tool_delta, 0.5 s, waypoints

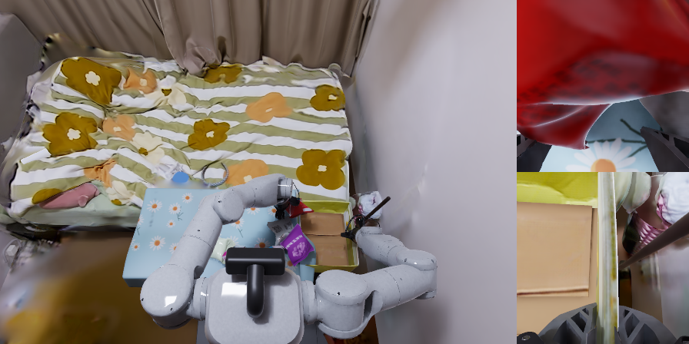R 434 1370 465, 2 90 43, 100 0 -4, 8. L 106 1287 555, 12 99 7, -15 8 -98, 61. Camera 1311, 0 86 50, 100 0 0

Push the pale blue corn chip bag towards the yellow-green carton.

R500500500500500500492 L533504502504505501501
